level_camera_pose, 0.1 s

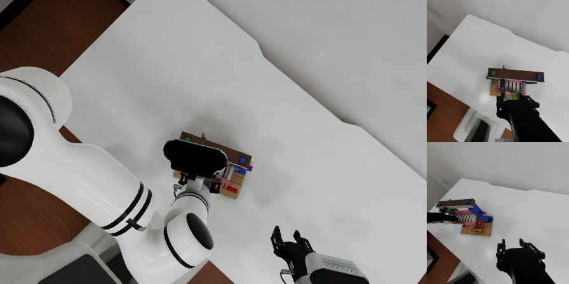R 173 678 -131, -4 87 50, 96 18 -23, 46. L -26 655 4, 4 97 25, 97 2 -24, 52. Camera 843, 0 99 13, 100 0 0
R543670217496587550596518477046 L494664251504597525597502476052

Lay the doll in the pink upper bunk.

R543670217496587550596518477047 L497665253496597526599508486011
